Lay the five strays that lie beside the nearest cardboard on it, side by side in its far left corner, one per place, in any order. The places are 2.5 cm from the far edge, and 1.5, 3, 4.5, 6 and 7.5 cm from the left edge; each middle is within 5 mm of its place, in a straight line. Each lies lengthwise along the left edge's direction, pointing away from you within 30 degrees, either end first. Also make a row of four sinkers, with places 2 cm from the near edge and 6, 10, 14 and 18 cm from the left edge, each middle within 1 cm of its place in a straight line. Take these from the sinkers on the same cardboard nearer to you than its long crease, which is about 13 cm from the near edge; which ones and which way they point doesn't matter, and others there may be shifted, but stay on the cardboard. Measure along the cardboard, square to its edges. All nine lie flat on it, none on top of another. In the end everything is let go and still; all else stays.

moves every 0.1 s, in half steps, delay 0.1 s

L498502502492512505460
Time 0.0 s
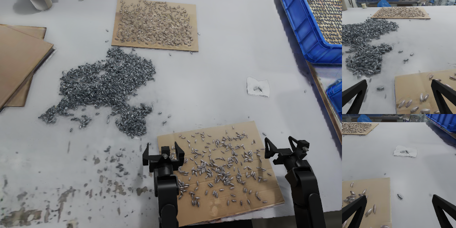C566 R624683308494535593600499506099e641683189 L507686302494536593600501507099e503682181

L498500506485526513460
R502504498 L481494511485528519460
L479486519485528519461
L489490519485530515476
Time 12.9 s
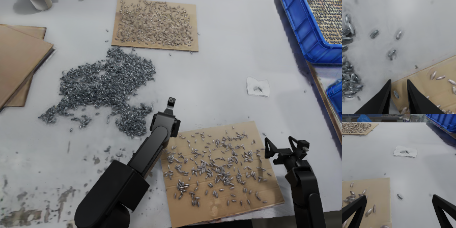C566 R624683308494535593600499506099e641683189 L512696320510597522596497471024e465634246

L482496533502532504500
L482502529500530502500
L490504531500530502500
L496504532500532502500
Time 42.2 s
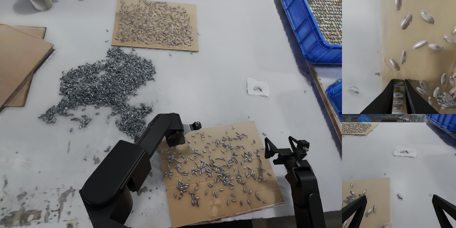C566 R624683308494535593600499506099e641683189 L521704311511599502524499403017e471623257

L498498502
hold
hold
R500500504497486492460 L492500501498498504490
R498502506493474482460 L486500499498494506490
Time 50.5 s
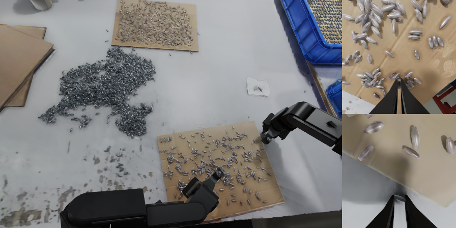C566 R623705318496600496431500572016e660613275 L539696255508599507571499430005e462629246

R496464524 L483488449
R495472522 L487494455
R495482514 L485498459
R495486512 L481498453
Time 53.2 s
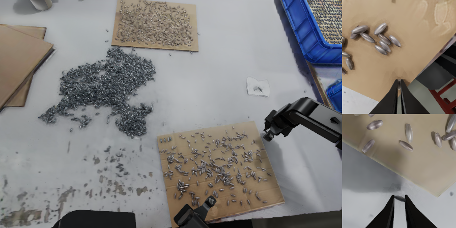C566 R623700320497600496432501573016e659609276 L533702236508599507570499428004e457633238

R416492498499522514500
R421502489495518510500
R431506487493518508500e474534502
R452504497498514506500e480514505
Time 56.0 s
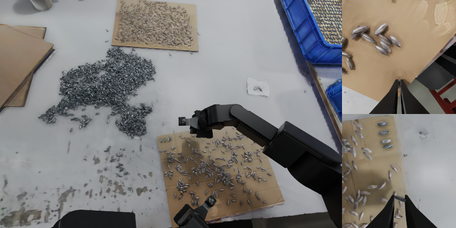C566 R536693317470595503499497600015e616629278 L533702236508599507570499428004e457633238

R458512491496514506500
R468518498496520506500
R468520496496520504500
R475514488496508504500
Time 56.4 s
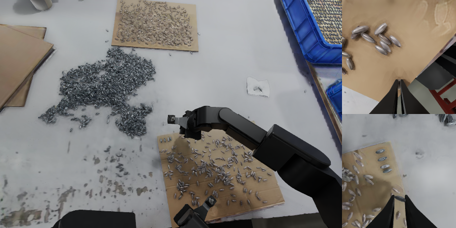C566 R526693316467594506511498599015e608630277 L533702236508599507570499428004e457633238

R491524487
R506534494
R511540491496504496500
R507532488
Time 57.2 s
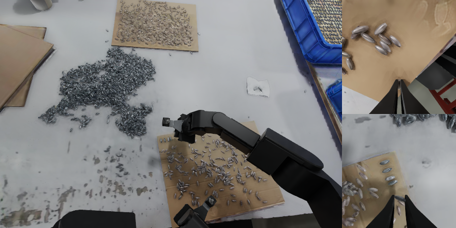C566 R522697314465594505513499599015e604632275 L533702236508599507570499428004e457633238

R505530488
R505528488
R507526490e500502500
R507522492e502500500
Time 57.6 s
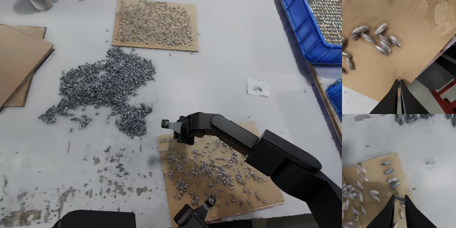C566 R521699313465594505513499599015e604633274 L533702236508599507570499428004e457633238

R510514497
R508510503
R508508503
R508508501
R506506500
R506504502
R506504502
R506504502
R506504502
R504504500
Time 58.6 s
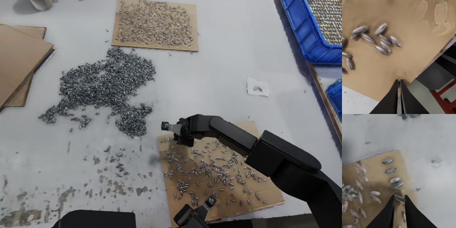C566 R522701312466594504513500599015e603633274 L533702236508599507570499428004e457633238

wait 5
R504506500 L498506502
R508508501500502496500 L496510504502500502496
R510508501 L494510504
R506506500 L496510500
R504502502 L496508498500498502517
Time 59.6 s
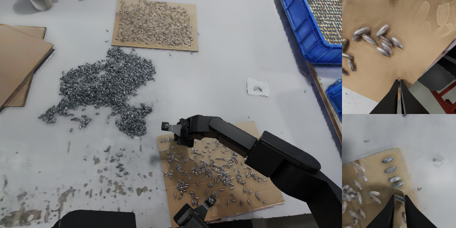C566 R522702312467594504514500599015e603634274 L533702237508599508569500428004e458633238

R504502502 L496508498498498502517
R506502502 L496508496498500502514
R504502502 L498506498
L498506496
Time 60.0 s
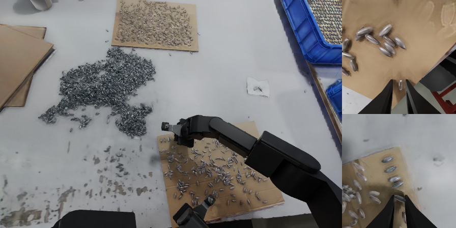C566 R522702312467594504514500599015e603634274 L532703237507599509570501429019e458633238

R504502502 L500504498
hold
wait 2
L500492502
L500486504
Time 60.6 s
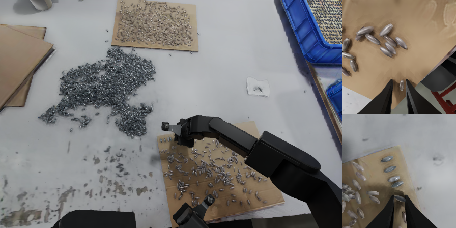C566 R522702312467594505514500599015e603634274 L532703237507599509570501429020e458633238

L501476510
L501468516
L524464530502514496500
L545466539502528496500
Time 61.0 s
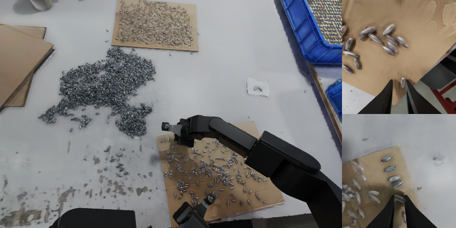C566 R523703312467594505514500599015e603634274 L532701238506600506568500427020e458632240

L560468556506528496500
L566474559504524496500
L558478556504520498500
Re502488506 L556480560506520498500
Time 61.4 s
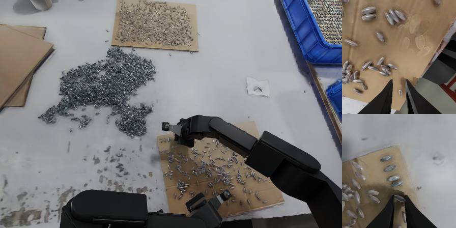C566 R523703312467594505514500599015e603634274 L542696244509600503552498415020e465628249

Re502488506 L560482558506522498500
L500500500500500500500
R500500500 L500500500500500500500
L495502492496504502500
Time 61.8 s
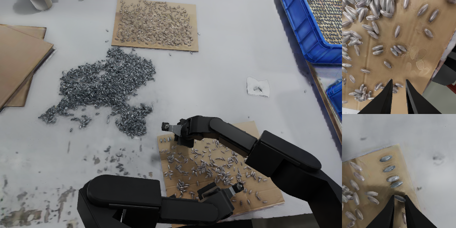C566 R523703312467594505514499599015e603633274 L549695250509599504544500410020e472626256

L512496503
L506496504
L504496504
L504496504
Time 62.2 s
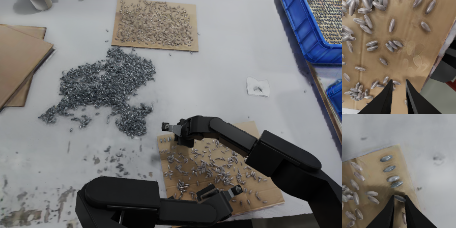C566 R523703312467594505514499599015e603633274 L549695249509600502543498410020e471627255

R498498500500502500516 L522490528504506496500
R500498500500502500516 L541484547506512494500
R498498498500500500511 L533482548508506497500
R496492498 L539488547506510498500
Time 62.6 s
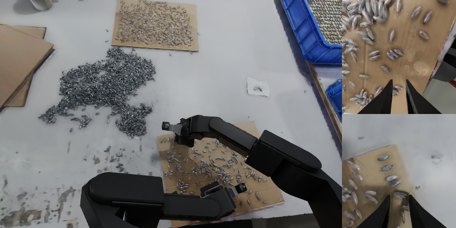C566 R523703312468595506515499599028e603632274 L553694253510599503538499407020e474625258

R496488502 L549498541502520500500e549474539
R496484504 L559494552504520498500e561470546
R495476510 L547494551506522500500
R493468514 L532504538502522502500
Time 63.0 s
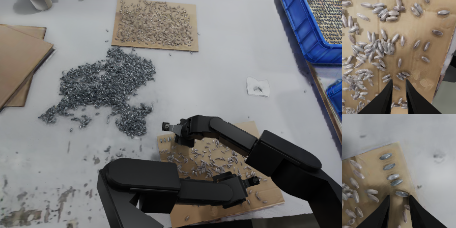C566 R523703312469595504514500599029e603632275 L563692260512599502524499403020e483621265

R493466516 L524506530502518502500
R497466508502500504532 L513512517504506502500
R500466502502500504532 L502520502
R502464502502500506518 L499524490
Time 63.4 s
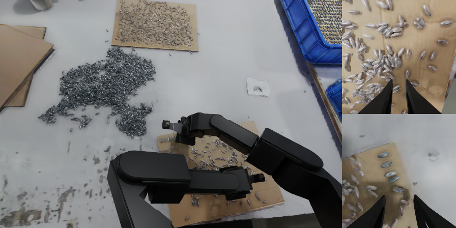C566 R525700313471596504514500599050e604631275 L567694264512599502515500401020e488619268

R498466500502500506500 L501522488
R494472500502500506500 L501516488
R494472498502500506500 L503514490
R500472498502500506500e520490507 L503514492
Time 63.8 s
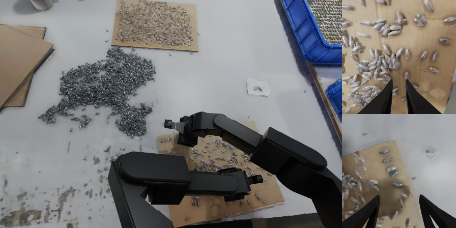C566 R526698313471596505515500599059e607631276 L567696264511599502515501401020e489621268

R502472498502500506500e523490510 L503516490
R508474503 L501518486
R498476500 L503512492
R494480498 L503508492
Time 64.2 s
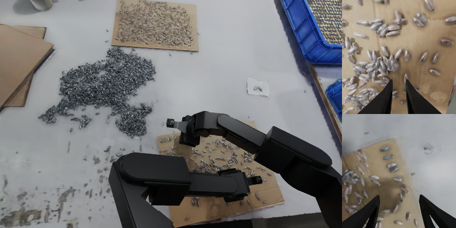C566 R527696312470595505516500599059e610630277 L567698263511599502515501401020e489622268

R494482500 L502506494
R494484502 L502506494
R496484504 L502504494
R496484504 L500506494
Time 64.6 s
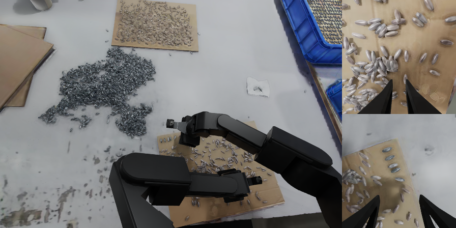C566 R527695312470595505515500599059e610630277 L567698263511599502515501401020e489622268

R498486504 L500504494
R498492502
R498496500
hold
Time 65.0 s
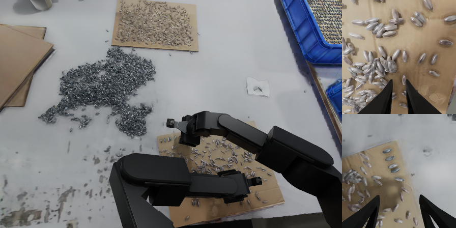C566 R527694312469595505515499599059e611630277 L567699262511599502515501401020e489622267

hold
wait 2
R528492502502506506521 L499510492
R556484504503512510521 L495518488498500502500
R578488499501510510512 L495520484
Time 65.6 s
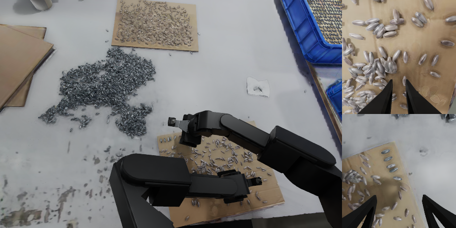C566 R529691314466594509518497598073e615630277 L567700262511599503515501401020e489623267

R575500487499506508500 L497514492
R562498478499504508500 L500510500
R538496478498502506500 L500508502
R543496485498504506500 L500506502
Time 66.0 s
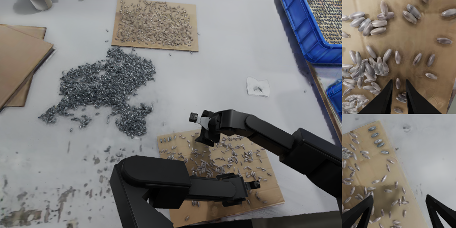C566 R545688315463592513525496597079e633633276 L567702259511599501514500401020e490625267

R553498486499506508500 L500504502
R571500487499506508500 L498504502
R555508490498506504500 L498506502
R547502489500506506500e548524471 L498504502500498500480
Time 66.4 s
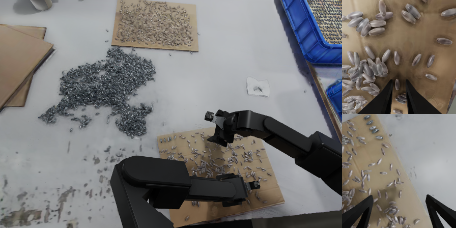C566 R557685316460590516529496596079e646634272 L567703259511599501514500401020e490625267

R549498483499504508500e552524465 L498504502500498500480
R569500485499506508500 L498506502500500500492
R558508496500508502500 L498504502500500500495
R552506496500506504500 L496504502500498500495
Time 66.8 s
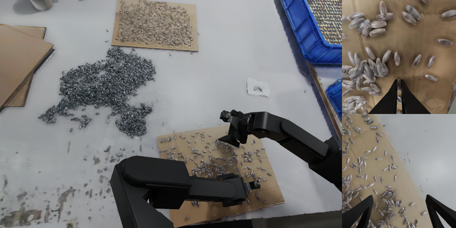C566 R568683315457588519534497594079e657635267 L567703259511599501515500401006e490625267

R549502487499504508500 L496506502500498500495
R571506487500508506500 L496504502
R561512492498508502500 L496504502
R549510489498506504500 L496504502
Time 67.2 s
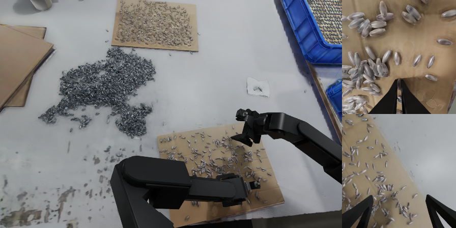C566 R580681316455586523539496592079e667634262 L567703259511599501515500401006e490625267

R549504487499504508500 L496504502
R571506489499508508500 L496504502
R563514494498508502500e539508463 L496504502
R553512492498506502500e532508464 L495490508
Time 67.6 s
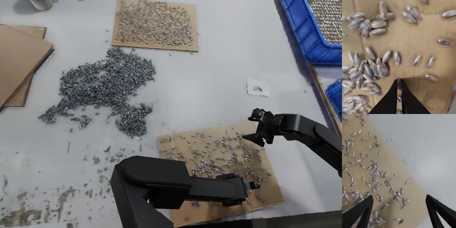C566 R592679316452584526544497590079e676632256 L567703259511599501515500401006e490625267

R549508489499506508500 L495478514
R573510491500508506500 L497464522
R565516494498508502500 L499466522
R553514494498510504500 L482466505
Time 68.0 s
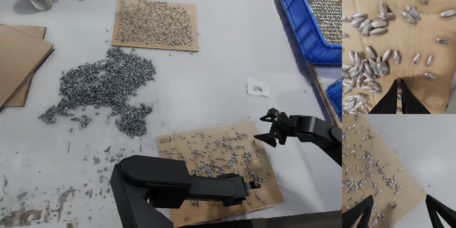C566 R603678317450581530547497588079e684631249 L567701260511599501515499401006e489624267

R551512493499512510500 L463472478
R545516491498508504500 L443474460
R527518490 L437478456
R497514492 L445484454
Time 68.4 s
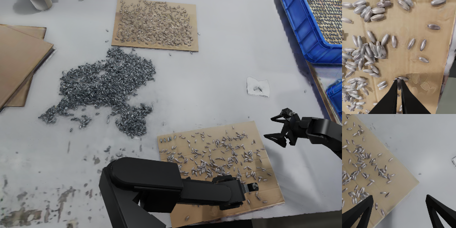C566 R612678317448579534553498585079e689629244 L561697256512599502515500401006e483622265

R491514491 L447490452
R491514491 L443496452
R491514491 L445500450
R493514491 L451504453
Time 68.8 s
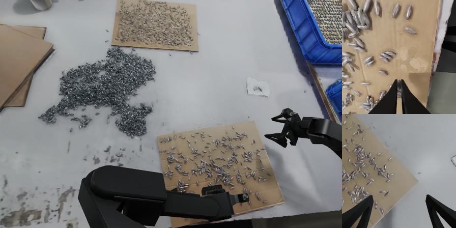C566 R613678317449579534553498585079e689629244 L551696249511599503515501401006e473621260

R492510495 L463502461500502498495
R492506497 L466504470e462510465
R494502500 L476512474e472518470
L489516483
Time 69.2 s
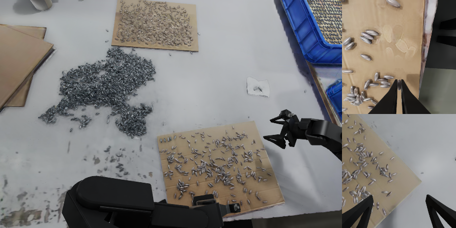C566 R611679316448579532552499585079e689630244 L544698242511599503514501401006e467622254

L492512493
L490506499
L488508499
L486512499e485512481
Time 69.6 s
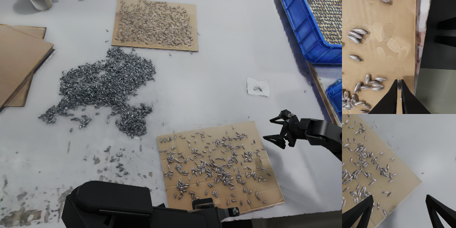C566 R611679316448579532552499585079e689630244 L545699240513599502513501401006e466625252

L482518495e485516479
L486514499498494502495
L487508507
L489508507
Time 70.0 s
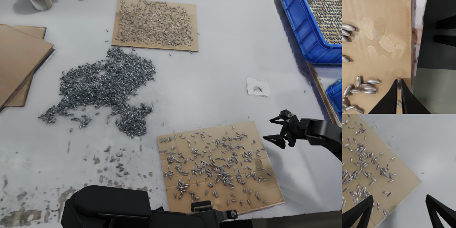C566 R611679316448579532552499585079e689630244 L544702238512599501513500401006e466627250

L490506505
L490502503
L490500505
L490500505
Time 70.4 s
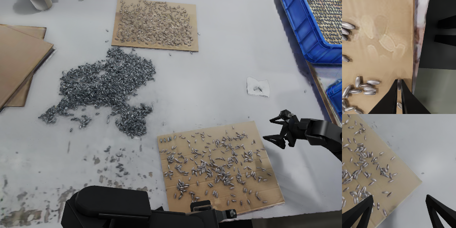C566 R611679316448579532552499585079e689630244 L543703238512599501513500401006e466628250

L490500505
L490500505
L492500505
L496500504
L498500504
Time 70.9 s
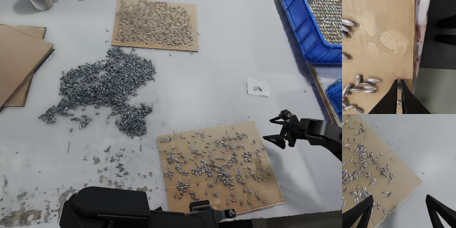C566 R611679316448579532552499585079e689630244 L543703238512599501514500401006e465627250

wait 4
L500500500
L500500496498502500495
L500500496498502500516
L500500498500500500516
L500500498500500500512
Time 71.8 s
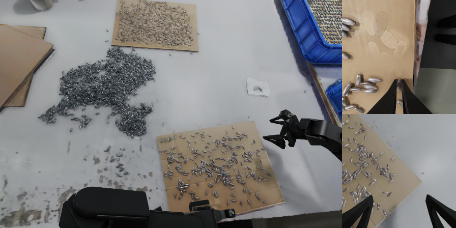C566 R611679316448579532552499585079e689630244 L542703238512599501514500401013e465627250

hold
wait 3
L500492502
L500484506
L501476508
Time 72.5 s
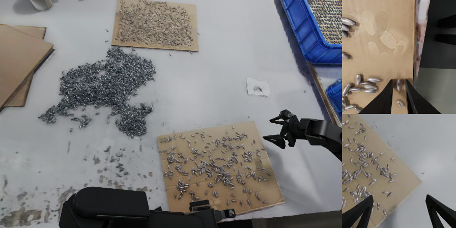C566 R611679316448579532552499585079e689630244 L542703238512599501514499401019e465627250

L501468516
L490464527502504498512
L476464536502508496512
L456468553504506498507e457444481
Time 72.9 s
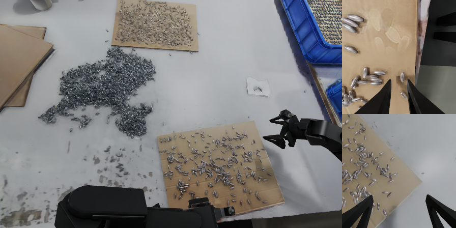C566 R611679316448579532552499585079e689630244 L540699240511599499512498401027e462623250

L448472561506504500500e457444477
L456482555
L456488555504500502500
L456492553502506500500
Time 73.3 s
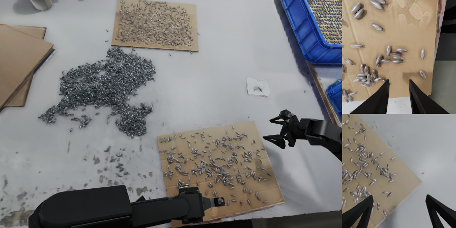C566 R611679316448579532552499585079e689630244 L531695248512599499507499400030e455613246

L454494557
L459498549504500502500
L469500538
L474500534504502502500
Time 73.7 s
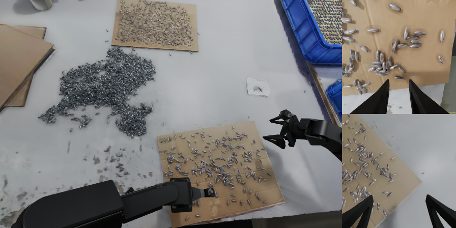C566 R611679316448579532552499585079e689630244 L524695256512599499503499400030e452608244

L485508519
L496514504
L501516492
L501518488
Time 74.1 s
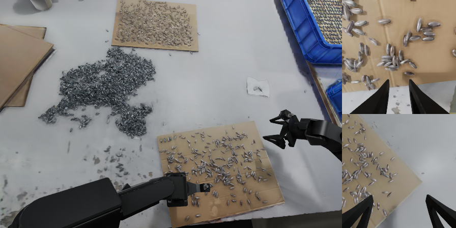C566 R611679316448579532552499585079e689630244 L521696260512599502503501400030e452607244

L503518486
L503516490e500518496
L505516490e502520496
L507516490
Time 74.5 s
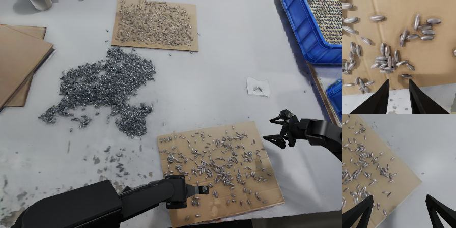C566 R611679316448579532552499585079e689630244 L521699258511599501503501400030e452609243

L504508498
L504502500
L506500500
L506500500
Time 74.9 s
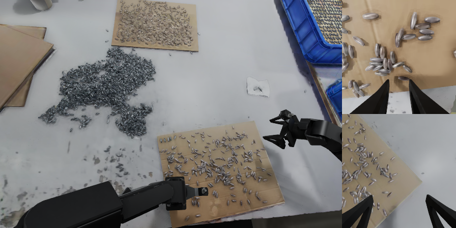C566 R611679316448579532552499585079e689630244 L521701257511599501503500400030e452610243

L506500500
L506500500
L506500500
L504500500
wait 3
L502506494500510498500
L501512490502518498500
L499518488500510500500
L499522484
L499518486
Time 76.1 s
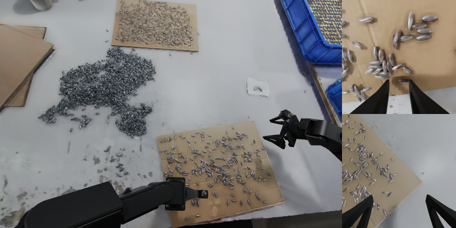C566 R611679316448579532552499585079e689630244 L521702257513599503496503400030e452611243

L499512488
L498508494500500500478
L498508494500500500478
L496508500500498500488
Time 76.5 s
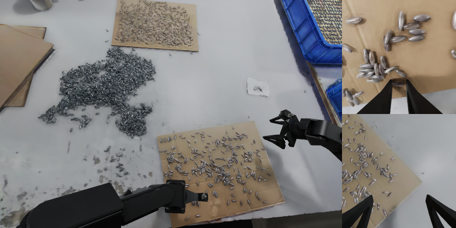C566 R611679316448579532552499585079e689630244 L521703254513599501495502400019e452612243

L496506502500498500493
L494506502500498500492
L496506502502498500492
L495484512
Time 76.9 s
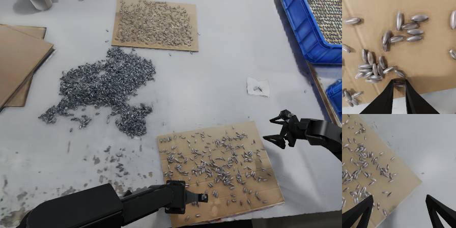C566 R611679316448579532552499585079e689630244 L521703254513599501494502400017e452612242

L495462522
L521458509
L544462499504498500490
L568472467
